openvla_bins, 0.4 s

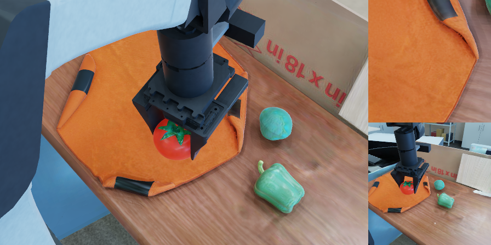R -13 25 612, 7 50 86, 83 45 -33, 55. Camera 588, 0 -59 -81

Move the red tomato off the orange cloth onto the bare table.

140 169 110 129 148 156 167
